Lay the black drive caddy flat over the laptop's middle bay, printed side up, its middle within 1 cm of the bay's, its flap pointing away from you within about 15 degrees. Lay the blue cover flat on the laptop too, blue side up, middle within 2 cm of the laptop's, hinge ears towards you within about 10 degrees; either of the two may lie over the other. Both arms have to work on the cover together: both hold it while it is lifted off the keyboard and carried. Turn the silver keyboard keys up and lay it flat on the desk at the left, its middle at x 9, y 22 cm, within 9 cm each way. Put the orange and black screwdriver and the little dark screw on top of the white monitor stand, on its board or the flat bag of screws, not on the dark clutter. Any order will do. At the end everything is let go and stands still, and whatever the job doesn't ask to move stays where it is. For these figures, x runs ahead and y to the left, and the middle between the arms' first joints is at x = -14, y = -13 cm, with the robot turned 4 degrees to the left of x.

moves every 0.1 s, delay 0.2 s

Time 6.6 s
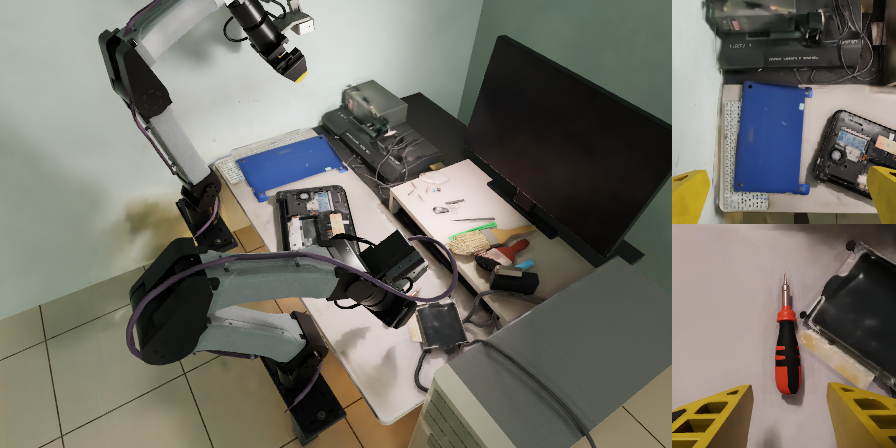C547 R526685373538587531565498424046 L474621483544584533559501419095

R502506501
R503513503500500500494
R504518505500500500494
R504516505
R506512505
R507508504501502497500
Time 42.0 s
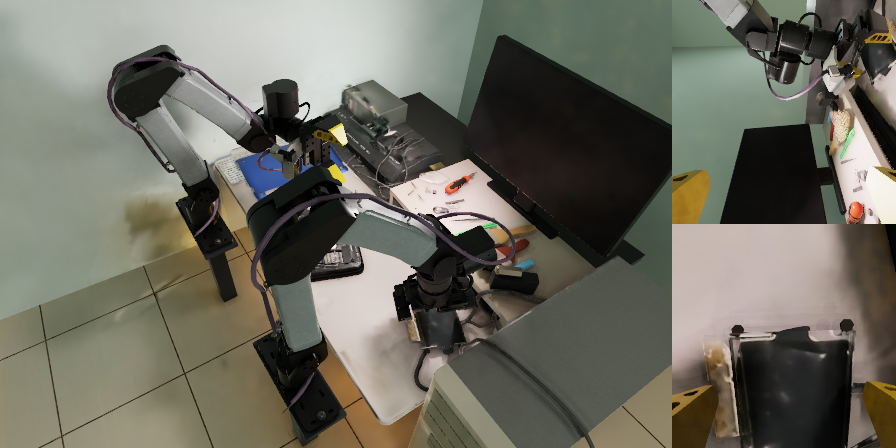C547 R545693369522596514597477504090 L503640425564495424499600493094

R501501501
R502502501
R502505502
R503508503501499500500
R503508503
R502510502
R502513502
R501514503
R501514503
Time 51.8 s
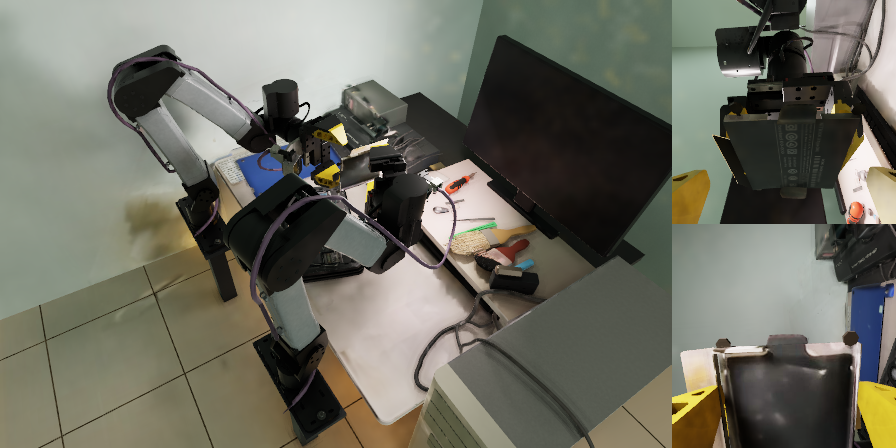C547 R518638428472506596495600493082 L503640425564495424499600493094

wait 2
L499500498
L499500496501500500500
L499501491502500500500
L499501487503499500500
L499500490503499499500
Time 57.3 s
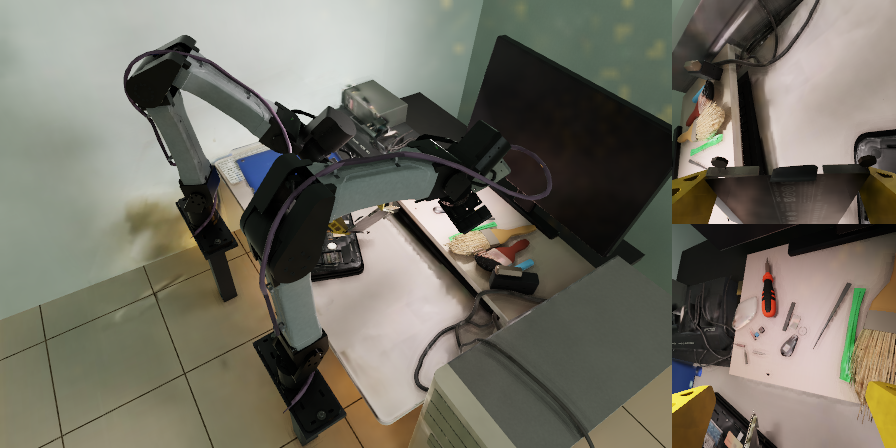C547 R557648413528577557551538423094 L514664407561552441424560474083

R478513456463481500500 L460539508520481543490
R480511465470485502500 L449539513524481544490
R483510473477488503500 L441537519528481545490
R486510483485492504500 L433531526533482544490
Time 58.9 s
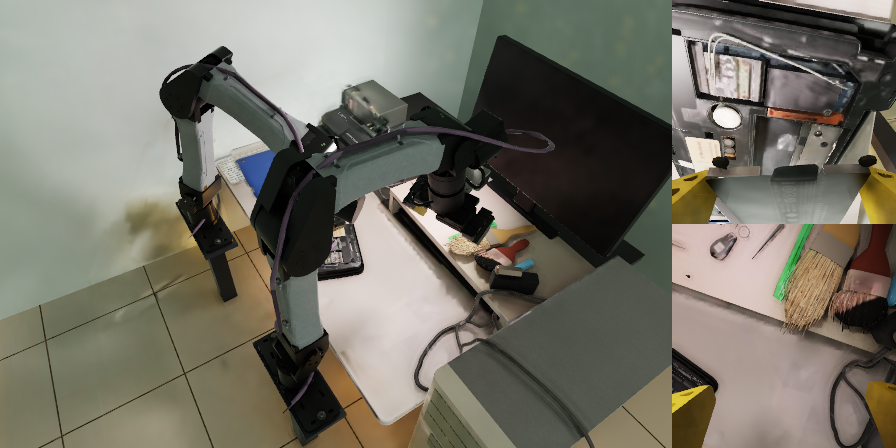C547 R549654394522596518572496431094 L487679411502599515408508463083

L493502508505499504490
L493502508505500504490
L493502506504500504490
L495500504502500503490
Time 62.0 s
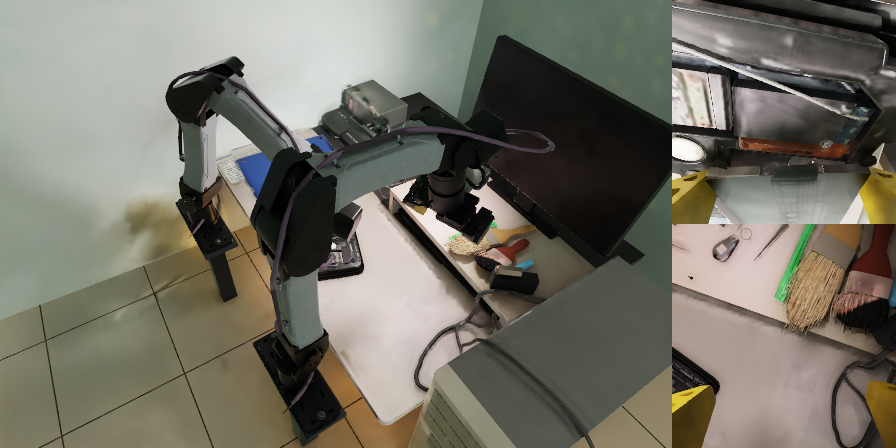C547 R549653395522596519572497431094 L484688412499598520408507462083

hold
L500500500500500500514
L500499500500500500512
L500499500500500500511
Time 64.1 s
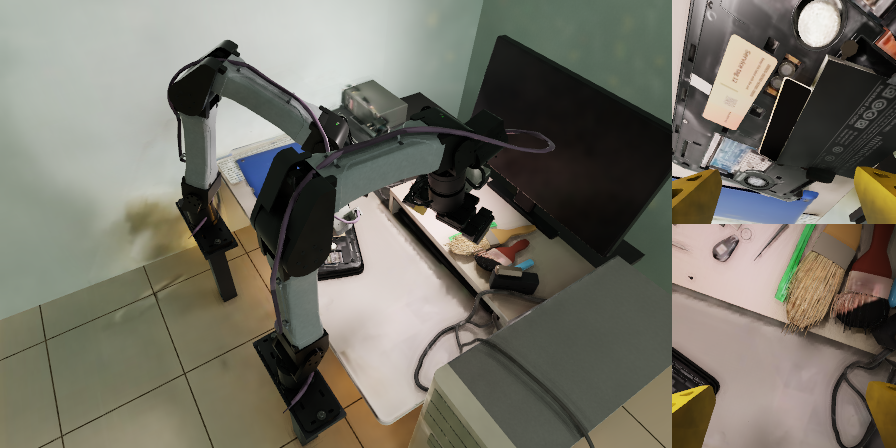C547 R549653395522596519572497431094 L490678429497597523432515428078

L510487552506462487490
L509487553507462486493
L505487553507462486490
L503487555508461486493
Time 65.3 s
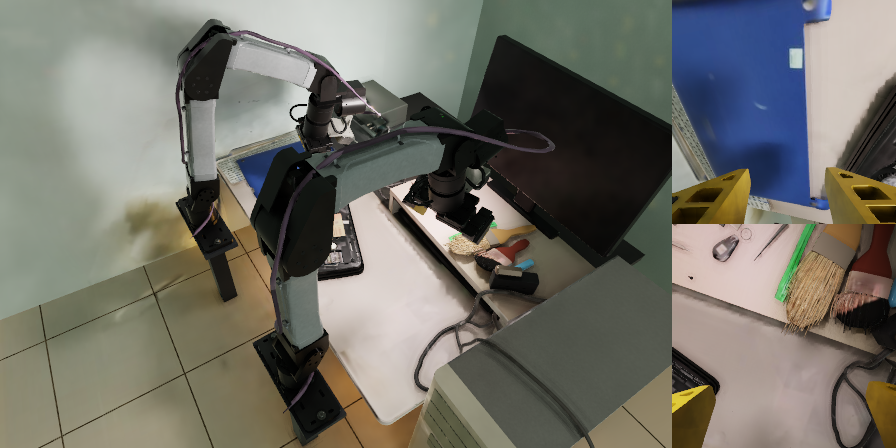C547 R549653395522596519572497431094 L484675477487594532541535416045

L506506507504498496500
L505503507503499497500
L504501506503499498500
L503501505
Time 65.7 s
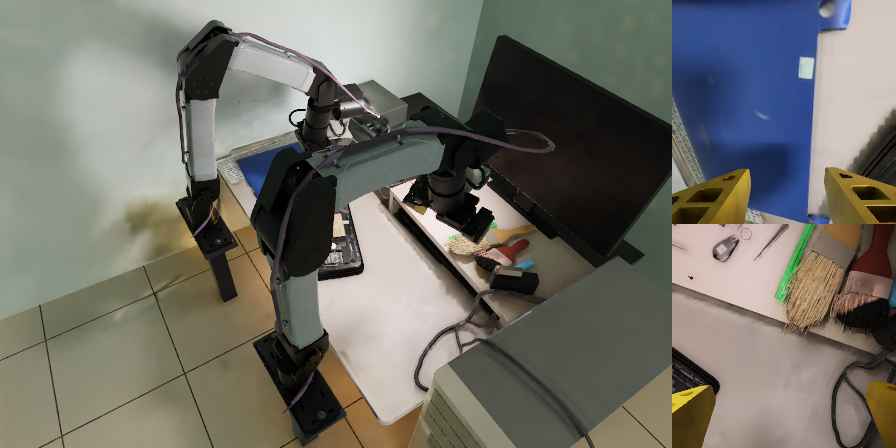C547 R549653395522596519572497431094 L484678478488594533546535418044

L502501505
L502501505
L502501504
L501501503
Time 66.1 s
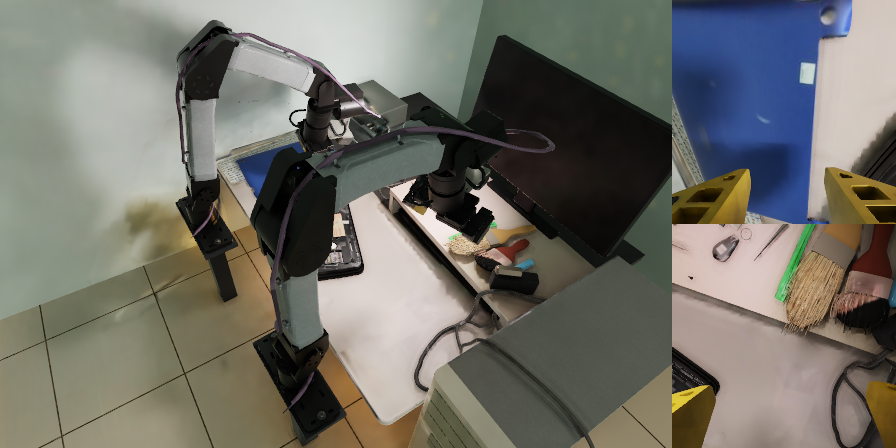C547 R549653395522596519572497431094 L484678479489593534546535419044

hold
hold
hold
hold
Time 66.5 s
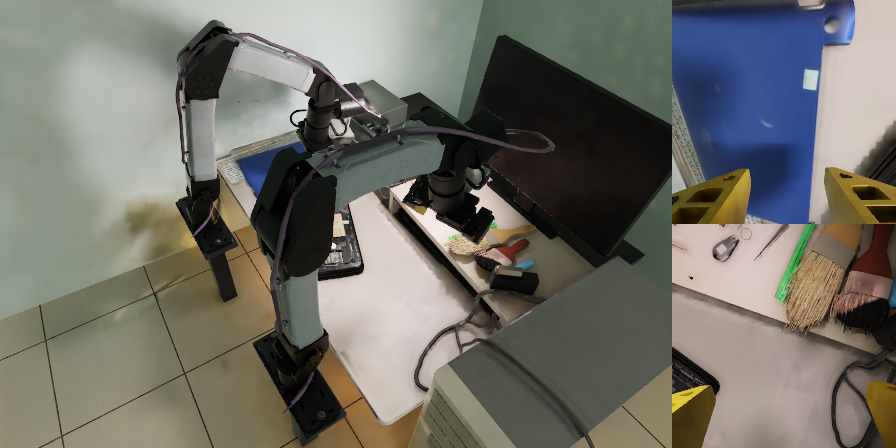C547 R549653395522596519572497431094 L485678480490593536547536419044

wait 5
L499504499
L499509499
L499520500
L500528501500499499500
L501530502
L504527502501499497500
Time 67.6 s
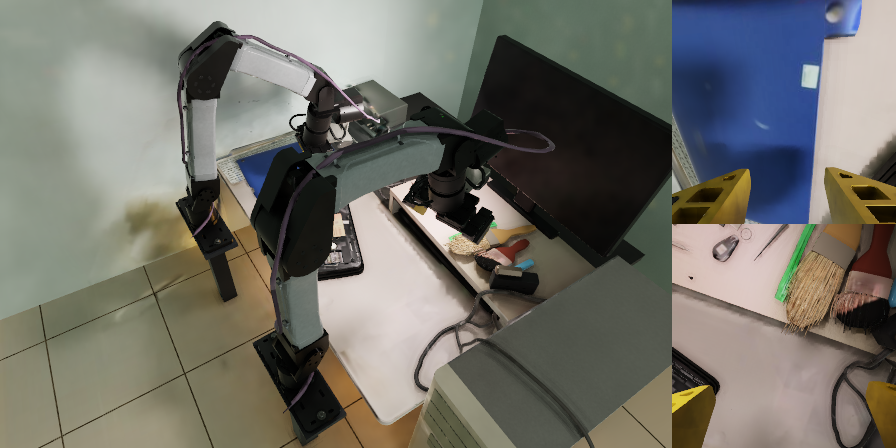C547 R549653395522596519572497431094 L483683479488593535546536419044

L507517503501499496500
L509510503501499496500
L508504503501500496500
L506502501
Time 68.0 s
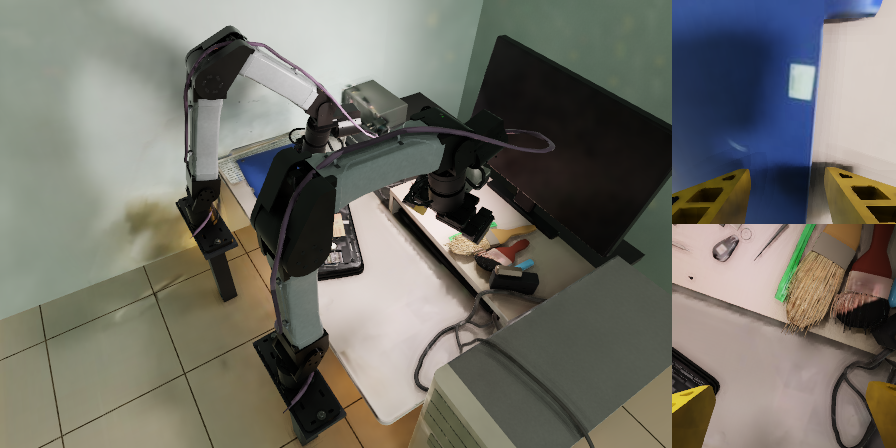C547 R549653395522596519572497431094 L482691479486593534547537420044

L504501500
L503501500
L503501502
L502501503
L499501507
L496501511
L494501515
L493500517
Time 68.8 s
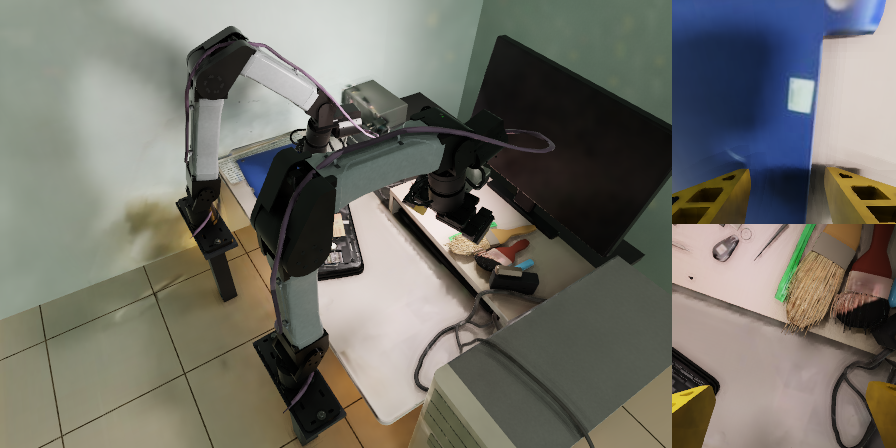C547 R549653395522596519572497431094 L483692480488593534548536420044

L492500517
L491500517
L490500517501501502500
L490500517
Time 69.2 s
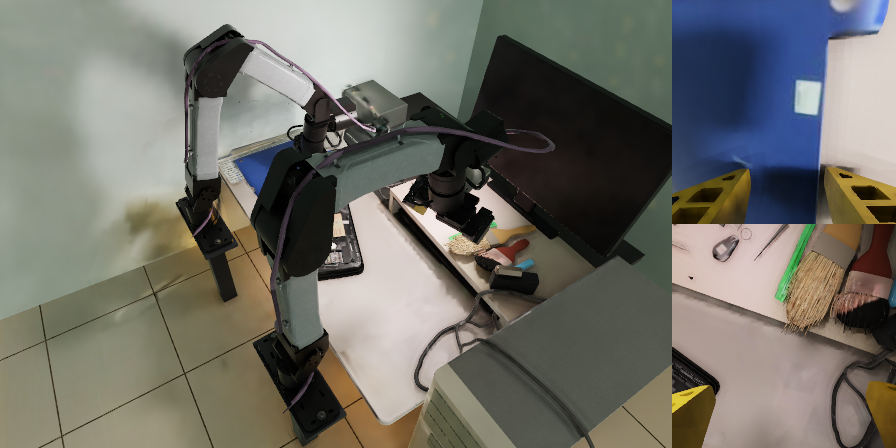C547 R549653395522596519572497431094 L481692485490594534550534420044

L490500517
L491500516501503502500
L494500511501503502500
L494500510501503502500
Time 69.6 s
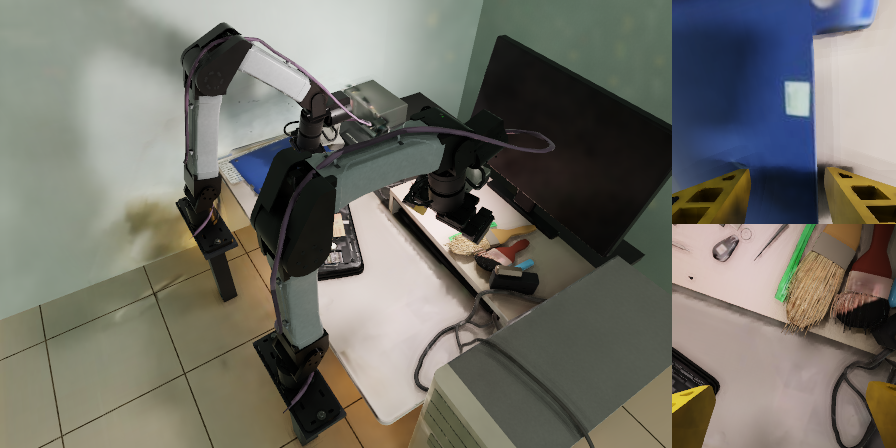C547 R549653395522596519572497431094 L479692489489593534551535421044

L495500509500503501500
L494500511
L493500513
L493500513
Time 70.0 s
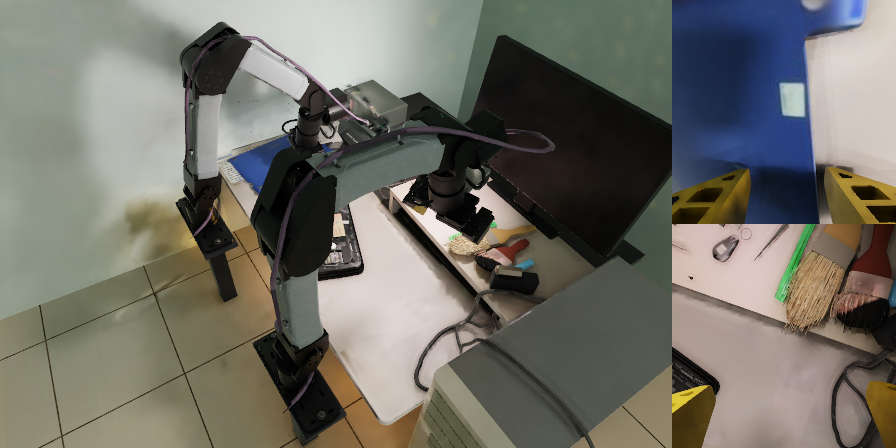C547 R549653395522596519572497431094 L478692492489593534550535421044

L496500510
L496500509
L495500510
L495500510502501502500
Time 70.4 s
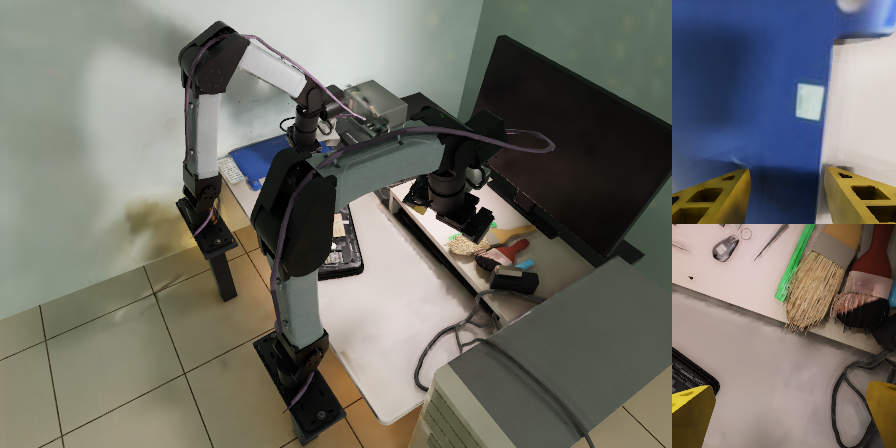C547 R549653395522596519572497431094 L476692494490594533550534420044

L495499509502501502500
L495499509502501503500
L495499509503501503500
L495499510503501503500
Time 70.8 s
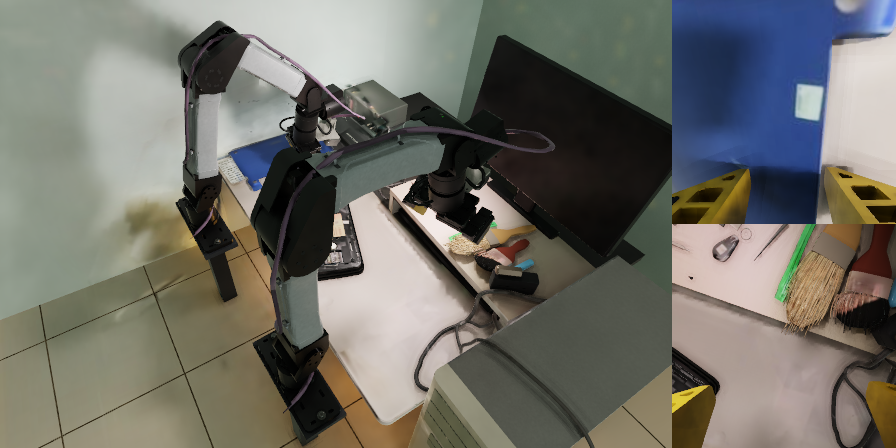C547 R549653395522596519572497431094 L476692494490594532550533420044

L495499510503501502500
L495499510503501502500
L495499510503501502500
L495499509503500503500
L495499509503500503500
L495499509503500503500
L495499510503500502500
L495499510503500502500
R500500506500496499500 L495498510503500502500
R500500511500492497500 L495497510503500502500
R501500527501483495496 L495493510503500502500
R502499541502474492500 L496489510503500502500
R502498553503467489493 L496485510503500503500
R501496558505463488495 L495480510504501503500
R498494560506461487493 L495475511505501503500
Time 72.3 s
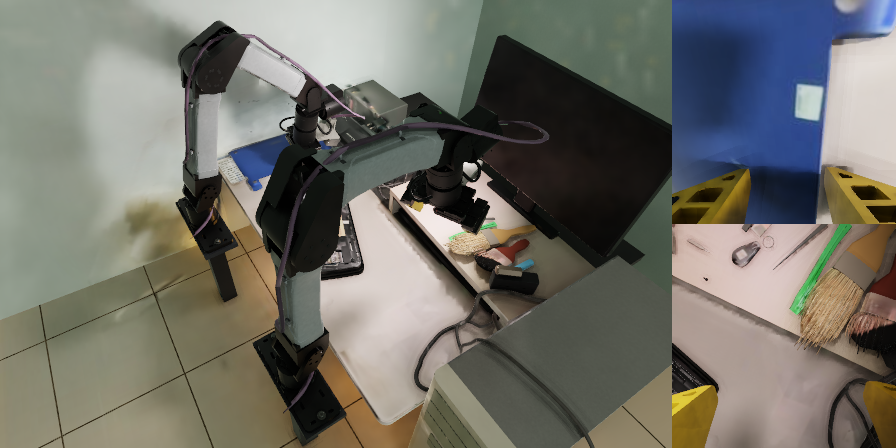C547 R548655401522595521581494442090 L476692494490594532550532420044

R496493561506460486495 L495472511506501503500
R492494562507460485493 L494468512511501505500
R489495563507460485495 L493464513515501506500
R486495562508461485493 L489462513522502507495
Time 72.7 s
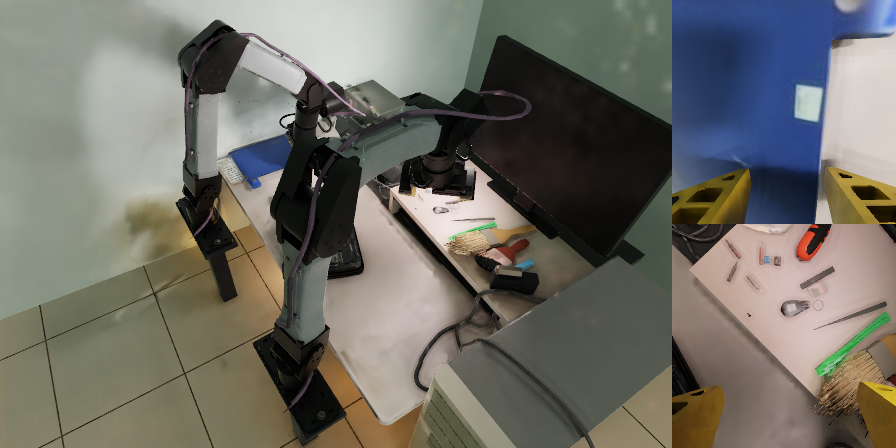C547 R547656417522592532596486475082 L476690494489594531549532419044

R484495562508461484495 L486461513527503507495
R480495561509461484493 L477466509530505504493
R478495562509461484495 L470471507531507500500
R474495561510461483493 L466475505531508498494
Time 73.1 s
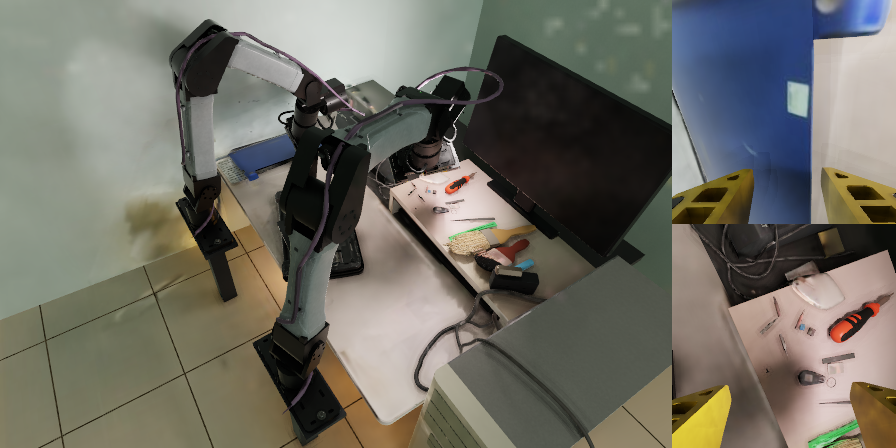C547 R542657434519588544596474510073 L475683493488589544545544422039

R472495561510461483500 L467475506531509497500
R467495558511461483493 L472475506531511496494
R465495558511461483500 L477476503529514494500
R461496556512462482493 L480476499527516492493
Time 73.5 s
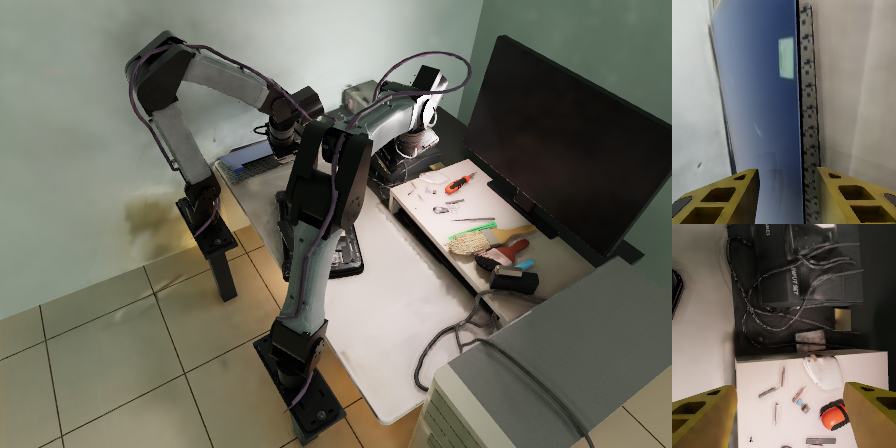C547 R534659450513583555581460542065 L463680489495577564541560432032

R459497555513462482500 L481477497526517491495
R455498553513463482493 L484478496523517492493
R454497551514463482500 L486480496521516494500
R451497549515463482493 L493482497516513496500
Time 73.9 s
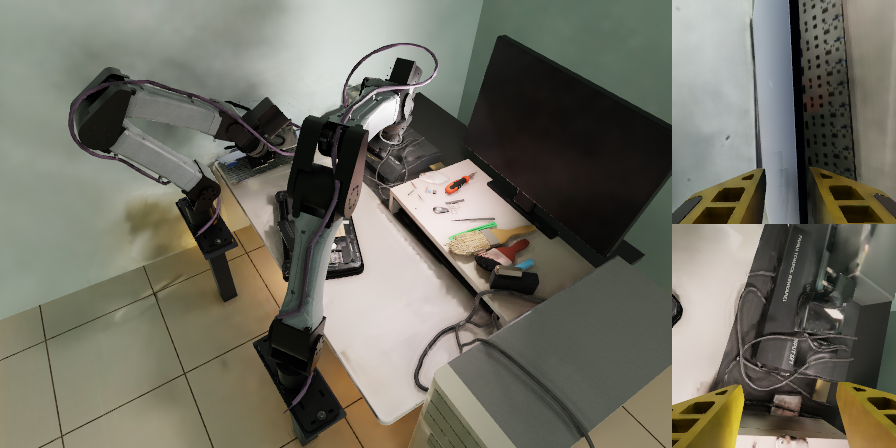C547 R524660464504577564558446561058 L453678487508562578538571441025

R449497547516463482500 L496486499512510498500
R446497545516464482493 L500490500507507501500
R443498543517464482500 L502494500503505501500
R446501539516468483495 L504495500502504501479
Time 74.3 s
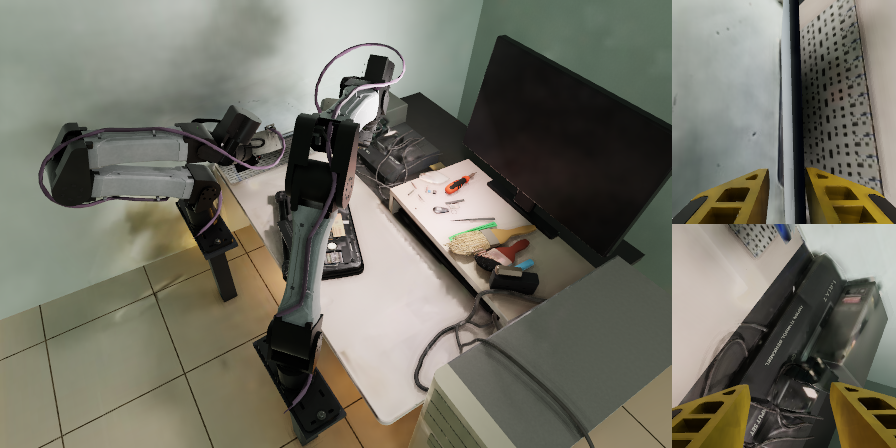C547 R509662479491569571520431569049 L447673484523544587537579450021

R451505536515471485500 L505494500501503499479
R463509532512478487500 L505494500502502498493
R473512529510484490500 L505495500501504500494
R483510521507490493500 L505495500501504500494
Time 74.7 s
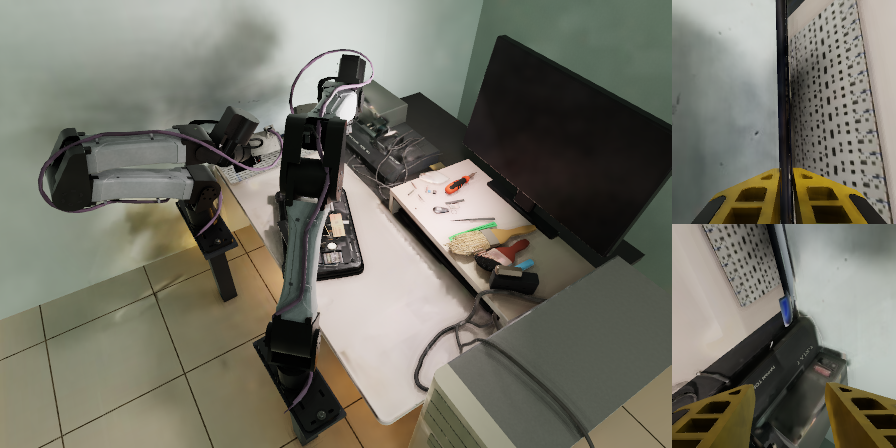C547 R494665491479563575488422562043 L447673484523544587536579451006

R488506516506493495500 L504495500501503500494
R493500511505495496500 L505495500501503500494
R495496509504497497500 L504496500
R496495507504497498500 L503496500
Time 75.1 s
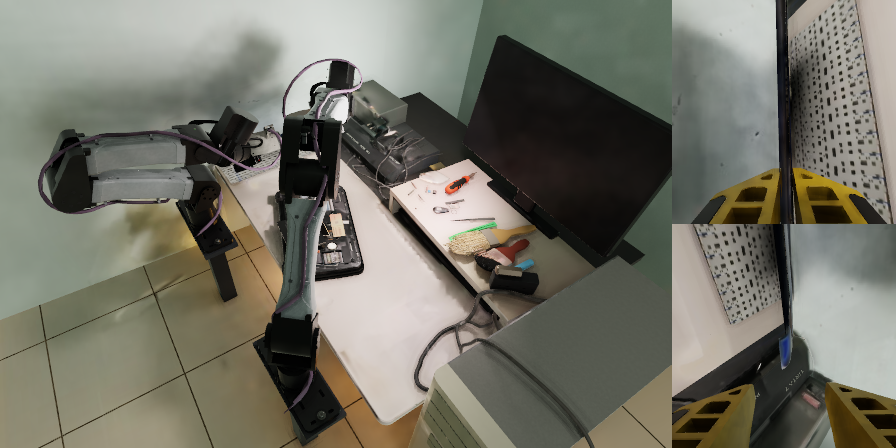C547 R489670496475561575477421557043 L447673484523543587536579451006

R496497506503498499500 L503495501
R496500504 L503496501
R496501504 L502496501
R496501504 L502496501
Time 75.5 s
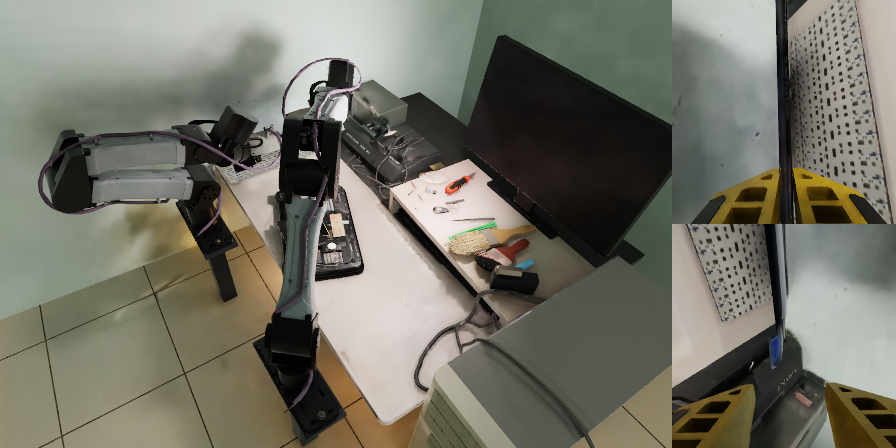C547 R489668497475560576475420555043 L447673484524543587536579451006

R497501503 L502497501
R498500501 L501498500
R499498500
R500497500 L498500501
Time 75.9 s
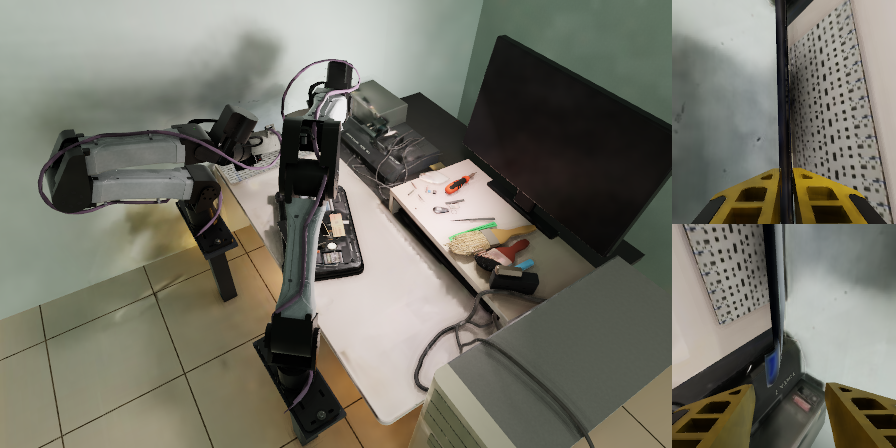C547 R488669498475560576474420554043 L448672484526543586535579450006

R500498500 L498500501
R500498499 L498500501
L498500501
L498500501
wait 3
R499501500499499501500
R497503501499497502500
R493510503497494504500
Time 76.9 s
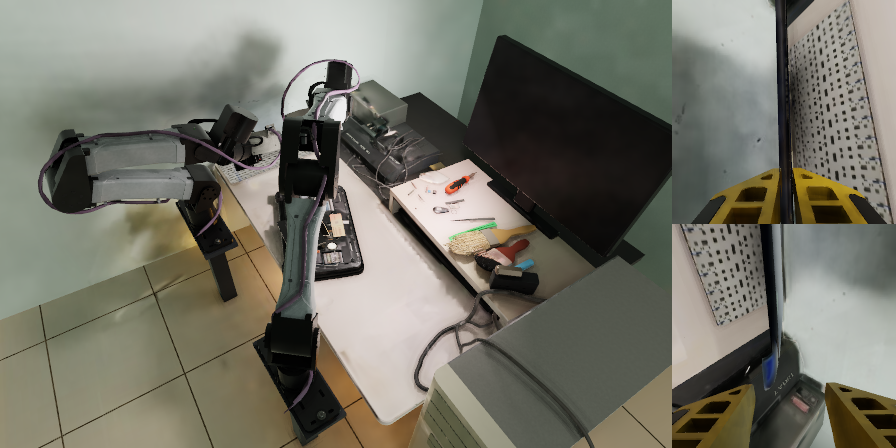C547 R488669498474559577474419553043 L448672484526543586535579450006

R489520503494491507500
R491526500493493506500
R491529498492495505500
R492526498493496503500
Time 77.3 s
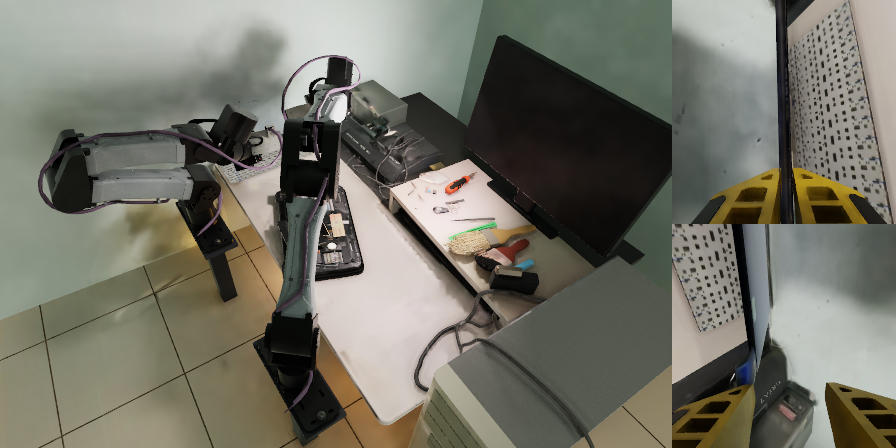C547 R485668501468556576474418550043 L448672484526543586535579450006

R495518500495498502500
R496516502496499501494
R495516502496499501494
R495516503497499501500
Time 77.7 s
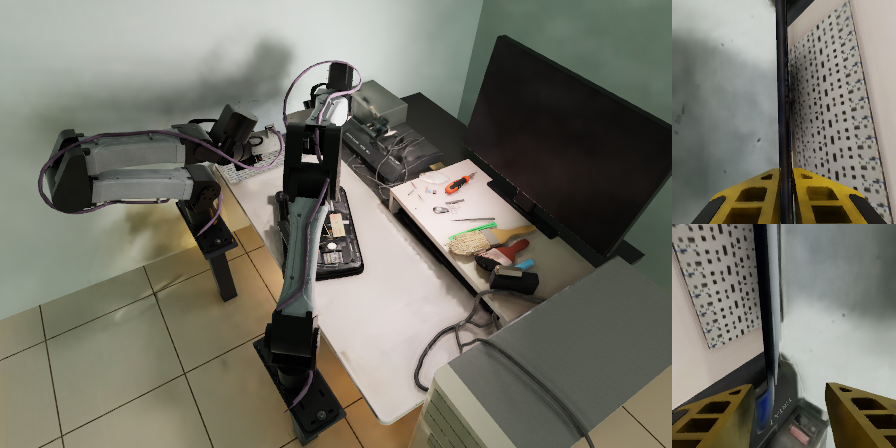C547 R484673502464558573475419552042 L448672484526543586535579450006

R493518503496499501500
R493519502496499501500
R493516502496500501500
R494515501496500501500
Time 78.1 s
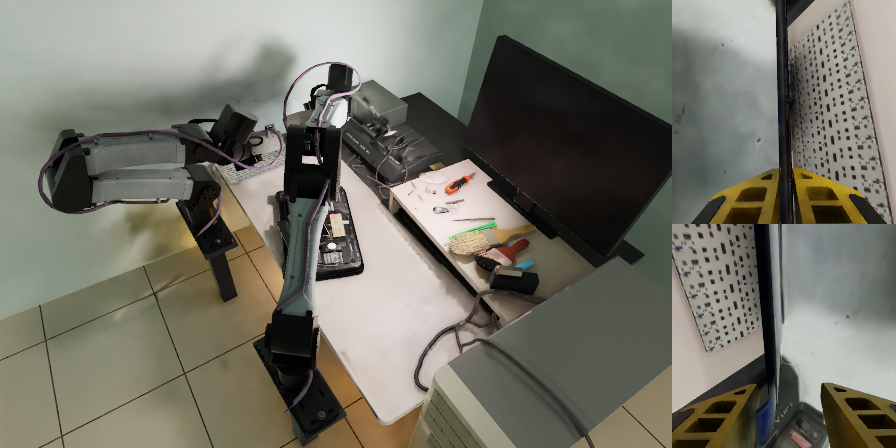C547 R483674503464558573474419552038 L448672484526543586535579450006

R495513501496500501500
R497512500496500501500
R498513498496501501500
R498514496496501501463
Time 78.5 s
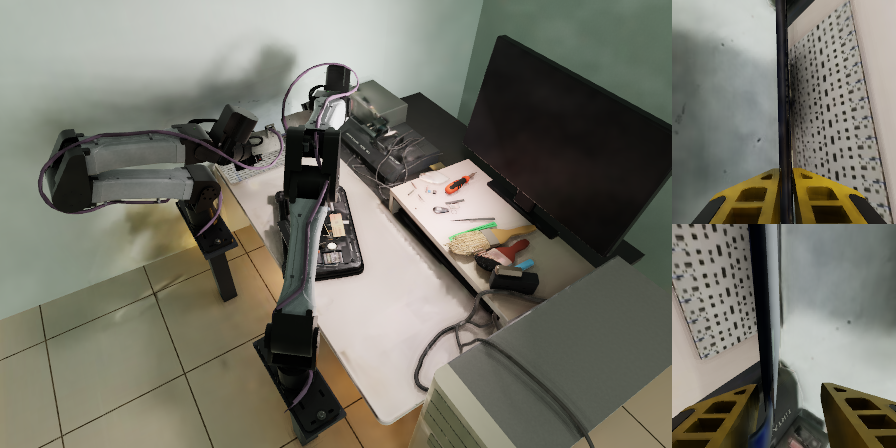C547 R482675505463558573474418552038 L448672484526543586535579450006

R498514496495501501463
R497513497496500501483
R497509498 L500502498500502503494
R497508498 L500502498500502502494
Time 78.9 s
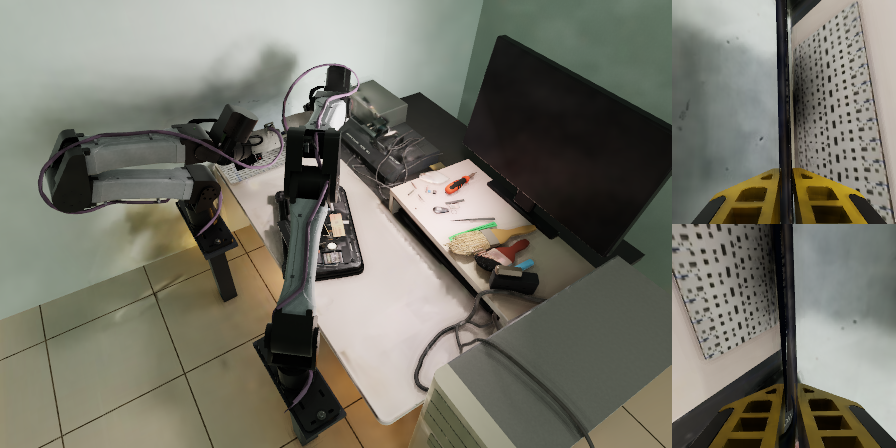C547 R482676504463559572474419553006 L448672485525542587538579451006

R498507498
R498506499
R499505499
R499505499
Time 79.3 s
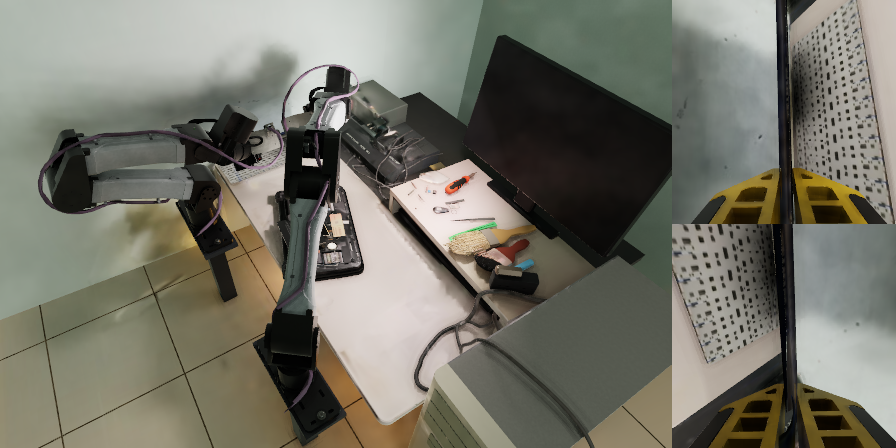C547 R482677504463559572475419553006 L448672485524543587537579451006

R500503499 L502500500
R501502499 L502499501
R501502500 L503499501
L503499501
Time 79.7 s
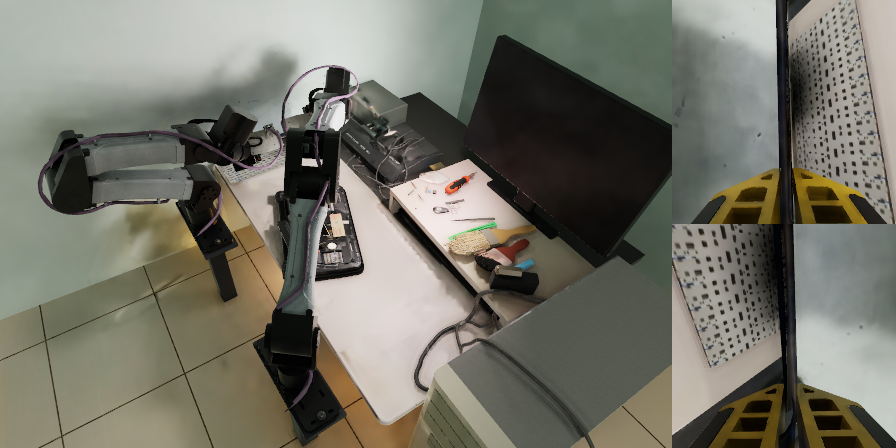C547 R481678504462559571475420554006 L447672484524543587536579451006

L503499500
L502499501
L502499500
L502499500
L503499500
L502499500
L502499500
L502499500
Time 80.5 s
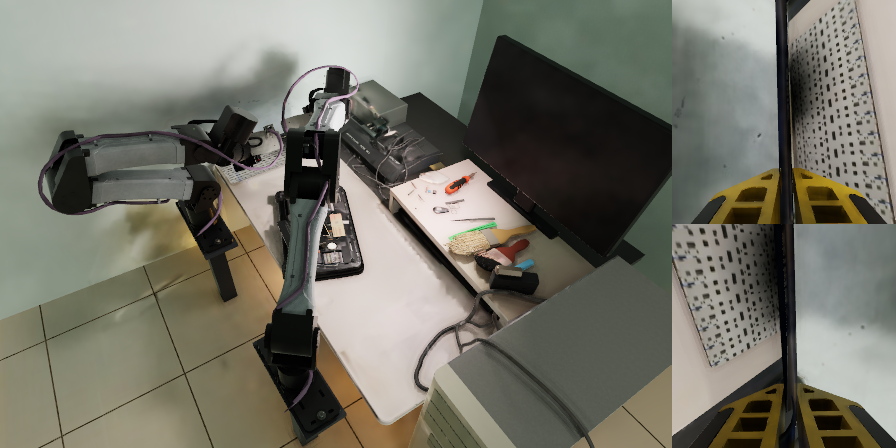C547 R481678504462560571475420554006 L447673484524543587536580451006

L502499500500501500514
L502499500500501500514
L502499500499500498512
R502500499 L498503499497497496500
R503500499 L497505498496496496500
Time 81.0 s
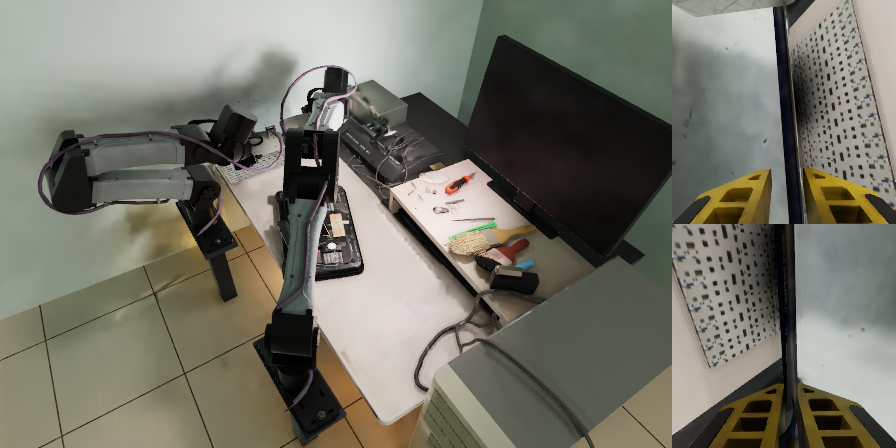C547 R481678504463560571474420554006 L448671485526541587530582452019

R503500499 L497505498496496496500
R503500499 L494505496496496496500
R502500499 L491504495497497497500
L486503492498498498500
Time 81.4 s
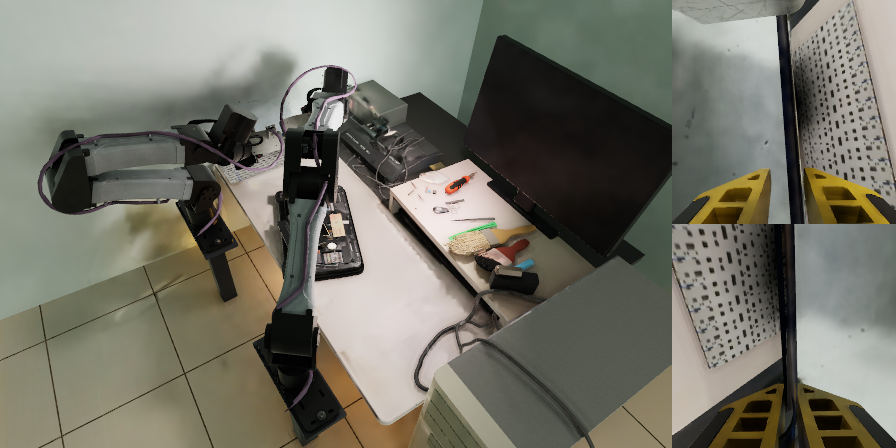C547 R480678504463560571474420554006 L448671485526541587532582452019

L483503490
L479506488497499500500
L477509488496498502500
L479510490496498504500
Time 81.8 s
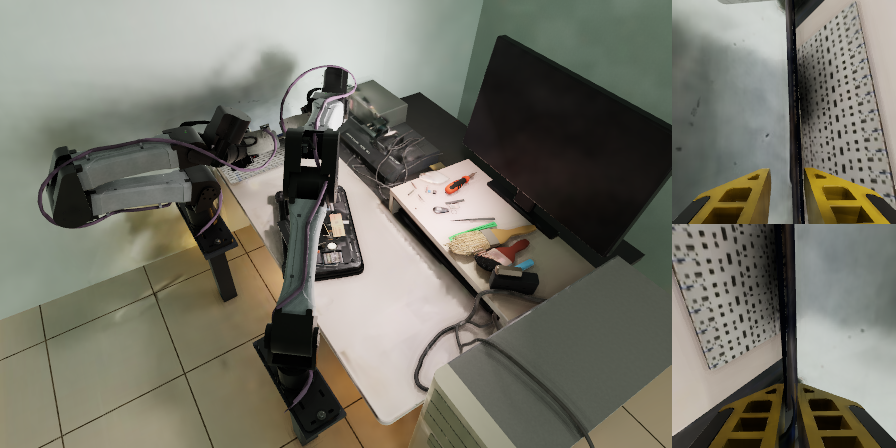C547 R480678504463560571474420554006 L446670483528539588536581453019

L483510492496498505500
L489508494497499504500
L493504496498500502500
L496502498499500501480
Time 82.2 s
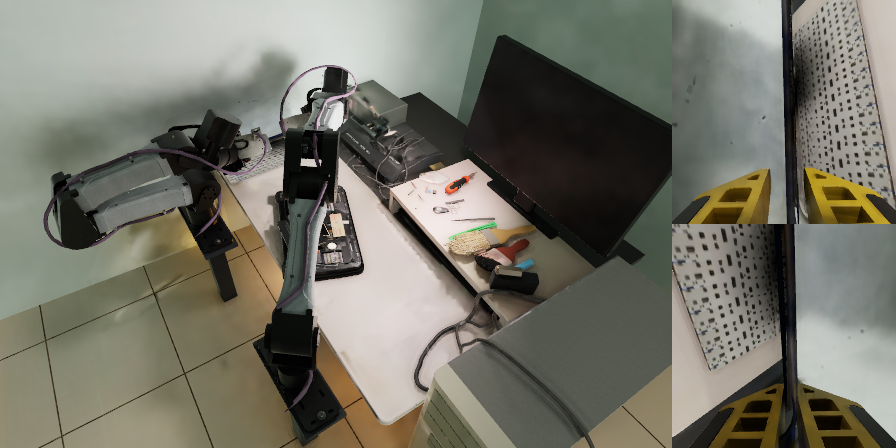C547 R480678504462560571474420554006 L441672480526541587536580452020

L497501499499500501480
L498501499499500500493
L498500499499500501494
L498500499499500501494
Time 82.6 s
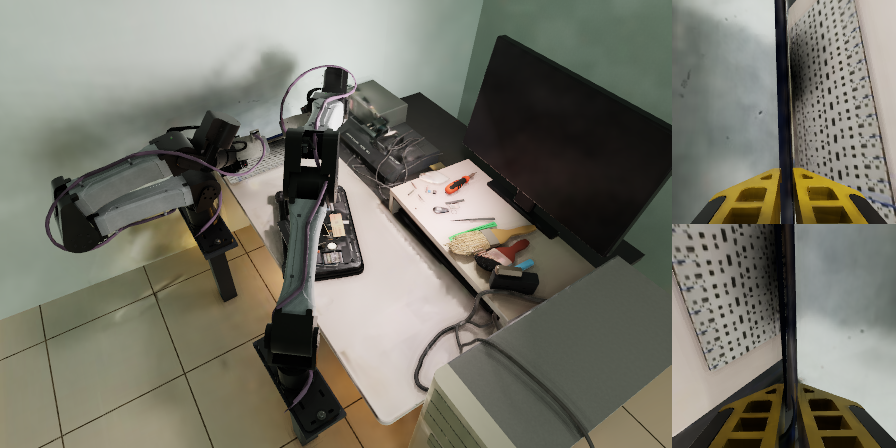C547 R480678504462560571474420554006 L440672480526542587535580451007

hold
hold
hold
hold
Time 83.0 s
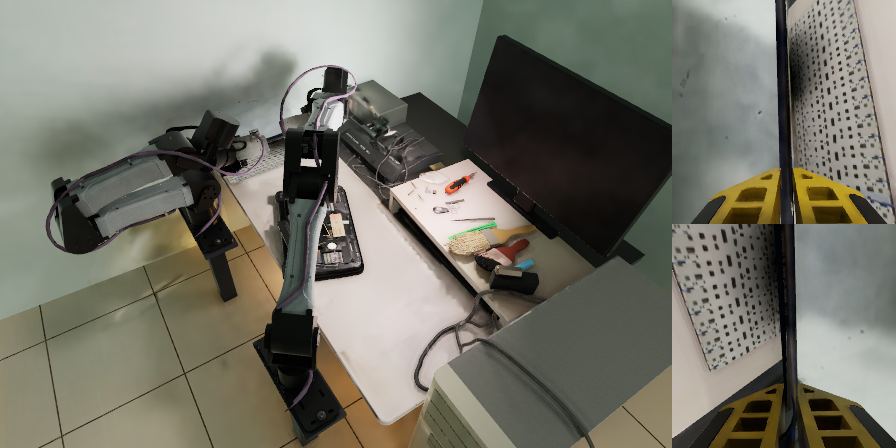C547 R480678504462560570474420554006 L440672480526542587536579451006

R501500499500501500516
R501500500500501500516
R501499500500501500513
R501493502
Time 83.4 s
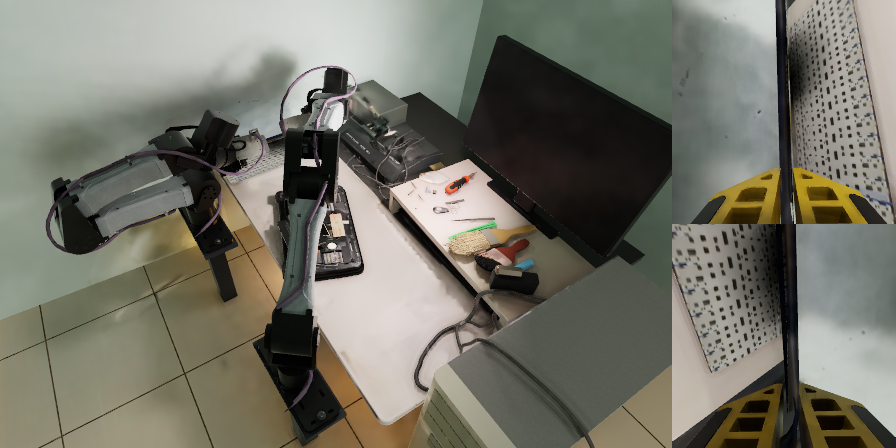C547 R480679504462560570475420555014 L440672480526543587536579450006

R501493502
R501493502
R499493501503501498500
R497493500503502497500
R493494498503504496500
R493493497503505496500
